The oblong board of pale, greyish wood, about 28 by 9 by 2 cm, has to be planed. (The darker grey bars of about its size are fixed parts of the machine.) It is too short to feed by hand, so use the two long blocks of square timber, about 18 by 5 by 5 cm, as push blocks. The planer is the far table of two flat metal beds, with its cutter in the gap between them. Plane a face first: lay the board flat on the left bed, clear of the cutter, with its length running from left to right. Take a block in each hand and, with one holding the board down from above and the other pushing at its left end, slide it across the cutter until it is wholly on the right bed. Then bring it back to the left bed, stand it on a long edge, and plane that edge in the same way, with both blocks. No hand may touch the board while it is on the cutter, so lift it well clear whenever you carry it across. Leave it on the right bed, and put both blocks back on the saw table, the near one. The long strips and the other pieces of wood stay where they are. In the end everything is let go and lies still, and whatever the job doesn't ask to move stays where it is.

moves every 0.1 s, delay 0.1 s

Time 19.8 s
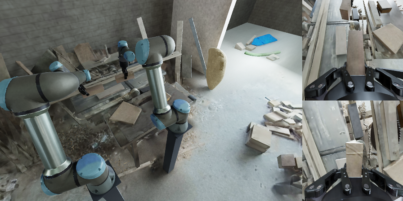C545 R440704526495600499544501410047 L371704471531593521555500417057

R434506505501482498490 L437507511500493500490
R450518504501487498490 L455520508500495500490
R462527503500490499490 L466529506500497500490
R480538500500495500490 L484543503
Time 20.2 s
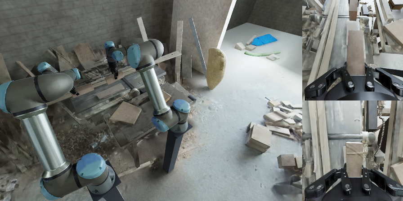C545 R420710527497600498559500419047 L353710474529593523561500421057

R488541500500497500490 L491548502
R497539499 L499552500
R498534500 L499549500
R500522499 L499539500
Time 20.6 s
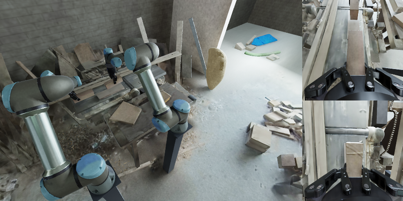C545 R417723528497600498561500421047 L350727475529593523561500421057

R499515499 L499531500
R499506499 L500519500
R499503500 L500512499
L500505499
